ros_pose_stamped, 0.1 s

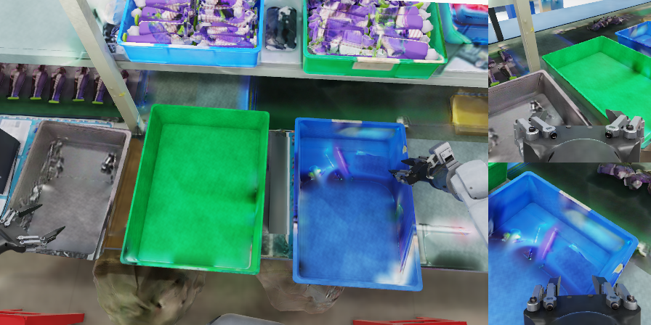R 637 -327 148, 45 32 -83, 69 -71 11, 50. L 295 563 256, 71 -41 -57, -49 -87 1, 90. Camera 96 37 1227, 40 7 -91, 17 -99 0
right_pose: {position: {x: 0.6372, y: -0.3273, z: 0.1483}, orientation: {x: -0.881, y: -0.373, z: -0.283, w: 0.060}}
right_gripper: {position: 0.0496}
left_pose: {position: {x: 0.2948, y: 0.5633, z: 0.2558}, orientation: {x: 0.858, y: -0.222, z: 0.447, w: 0.122}}
left_gripper: {position: 0.0898}

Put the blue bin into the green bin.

right_pose: {position: {x: 0.6044, y: -0.3476, z: 0.1467}, orientation: {x: -0.915, y: -0.282, z: -0.276, w: 0.082}}
right_gripper: {position: 0.0502}
